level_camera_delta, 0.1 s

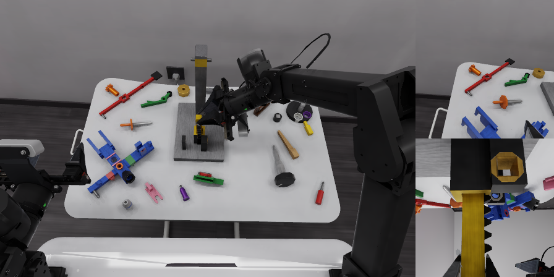R -2 572 371, -79 61 -4, 2 -3 -100, 16. L -290 500 249, 4 22 97, 100 -8 -3, 88. Camera 700, 3 88 48, 100 -3 0

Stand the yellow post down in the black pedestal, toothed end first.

R503501499503501501484 L500500500
